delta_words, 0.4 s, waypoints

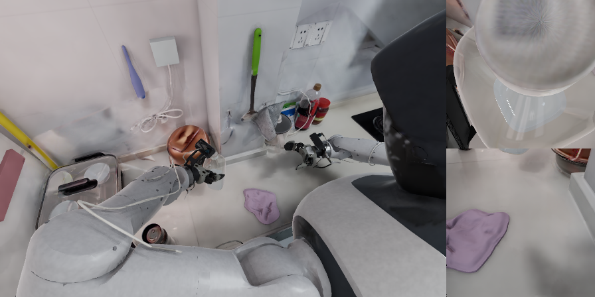R 293 693 487, -98 5 -20, -20 -1 98, 120. L -42 636 393, 56 58 59, 73 0 -69, 92. Camera 1071, 0 79 61, 100 1 0

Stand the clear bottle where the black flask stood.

R right 38 up 10 away 18 cw 7 tipright 3 open 1 L left 92 down 1 near 16 ccw 16 close 40
